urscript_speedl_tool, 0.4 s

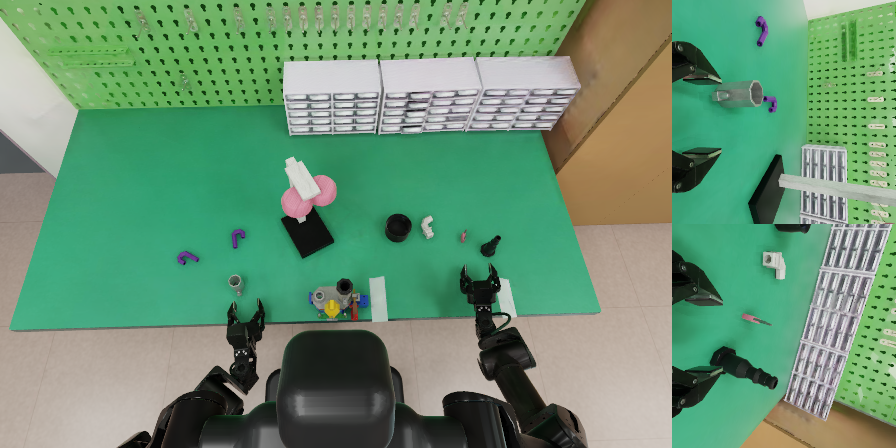R 436 1202 450, 12 26 96, 96 -28 -4, 64. L -270 1206 339, -11 23 97, 99 -1 12, 65. Camera 1248, 0 89 45, 100 0 0

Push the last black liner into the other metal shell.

speedl(in_tool([-0.023, 0.048, 0.059, -0.26, -0.05, 0.46]), a=5) # right
rq_move(100) # right
speedl(in_tool([0.000, -0.031, 0.034, 0.25, -0.04, -0.05]), a=5) # left
rq_move(101) # left
